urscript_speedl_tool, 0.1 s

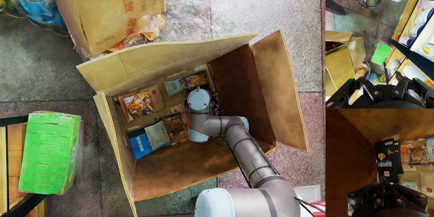R 291 1100 32, 34 94 6, -91 34 -24, 0. L -336 530 -433, -18 89 41, -94 -2 -35, 87. Camera 1352, 8 100 -2, 100 -8 0

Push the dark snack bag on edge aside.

speedl(in_tool([0.137, -0.059, 0.283, 0.43, 0.25, -0.03]), a=5) # right
rq_move(255) # right
speedl(in_tool([0.000, 0.000, 0.000, 0.00, 0.00, 0.00]), a=5) # left
rq_move(1) # left
